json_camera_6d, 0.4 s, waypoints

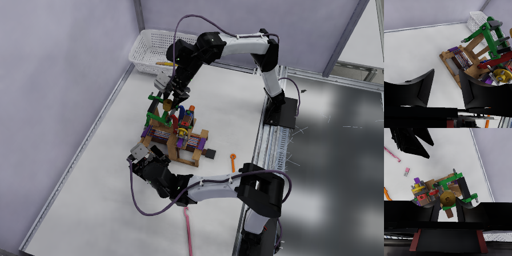R -82 -90 1029, -57 75 32, -74 -65 19, 35. L -155 103 1020, -50 -56 67, 76 -65 3, 60. Camera 1074, -1 -57 -82
{"right": {"position": [-0.082, -0.090, 1.029], "rotation": [-0.349, 0.133, -0.927, -0.740, -0.646, 0.186], "gripper": 0.035}, "left": {"position": [-0.155, 0.103, 1.020], "rotation": [-0.416, -0.521, -0.745, 0.761, -0.648, 0.028], "gripper": 0.060}}

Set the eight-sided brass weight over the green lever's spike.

{"right": {"position": [-0.084, -0.087, 1.032], "rotation": [-0.345, 0.129, -0.930, -0.739, -0.648, 0.185], "gripper": 0.000}, "left": {"position": [-0.155, 0.103, 1.020], "rotation": [-0.414, -0.521, -0.747, 0.763, -0.646, 0.029], "gripper": 0.060}}
